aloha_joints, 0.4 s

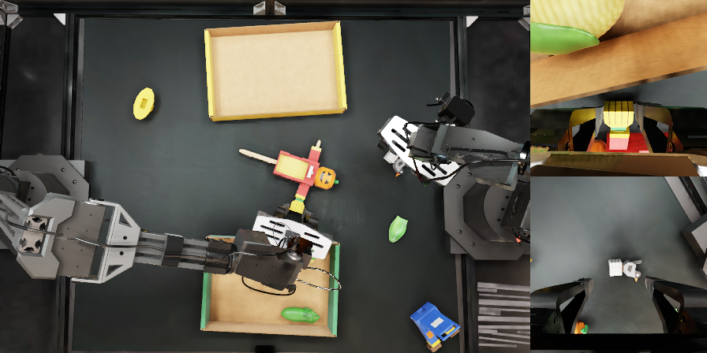R joints -23 -14 52 -7 52 111, 100 -269 57, 5 -3 -100, -64 -77 -1, 67. L joints -12 42 -15 27 65 87, -10 -63 18, 36 -12 -92, 31 95 0, 28. Camera 1 3 847, 7 0 -100, 1 -100 0
[-0.204, 0.726, -0.263, 0.466, 1.134, 1.513, 0.41, -0.404, -0.239, 0.905, -0.119, 0.909, 1.937, 0.99]

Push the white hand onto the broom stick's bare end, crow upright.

[-0.204, 0.726, -0.263, 0.466, 1.134, 1.513, 0.27, -0.400, -0.247, 0.921, -0.131, 0.905, 1.945, 1.00]
